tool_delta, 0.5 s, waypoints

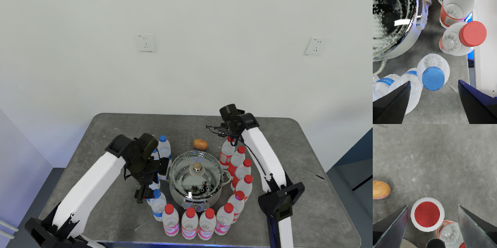R 219 648 569, 20 83 52, 94 -1 -34, 53. L -107 641 310, 25 97 -4, -12 -1 -99, 53. Camera 890, 1 71 70, 100 -1 0

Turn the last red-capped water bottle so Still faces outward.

R494494517496503508473 L500500500500500500501
